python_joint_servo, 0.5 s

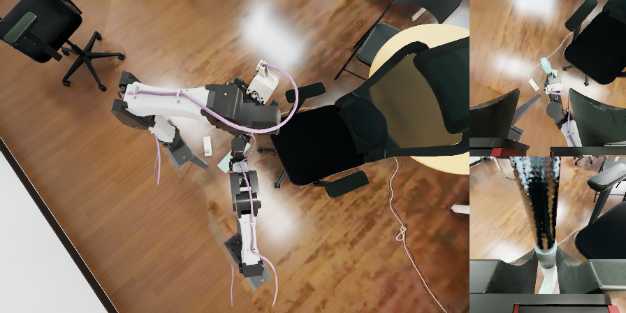R joints 62 158 87 60 24 8, 351 207 859, 79 59 -17, 59 -80 -6, 26. L joints -43 93 100 -77 -48 -56, 307 169 1200, 67 39 -63, 42 -90 -11, 87. Camera 116 -16 1743, 10 14 -99, 83 -56 1
right.servo_j([1.079, 2.757, 1.517, 1.044, 0.427, 0.146])
right.gripper.move(0.026)
left.servo_j([-0.750, 1.622, 1.745, -1.352, -0.835, -0.979])
left.gripper.move(0.087)

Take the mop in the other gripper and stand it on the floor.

right.servo_j([1.098, 2.765, 1.556, 1.045, 0.546, 0.152])
right.gripper.move(0.000)
left.servo_j([-0.761, 1.631, 1.736, -1.343, -0.895, -1.017])
